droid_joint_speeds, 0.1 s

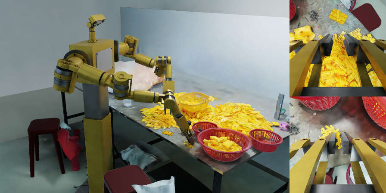R joints -17 77 27 -22 74 58 -27, 688 -153 23, 33 32 -89, 70 -72 0, 12. L joints 17 75 -19 -82 -69 76 -3, 480 61 100, 13 -44 -89, -96 -28 0, 25. Camera 940 -1675 873, -32 88 -34, 94 34 0

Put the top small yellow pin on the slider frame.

[0.07, -0.04, -0.04, -0.11, 0.00, 0.09, 0.11, 0.90, 0.00, 0.00, 0.00, 0.00, 0.00, 0.00, 0.00, 0.71]
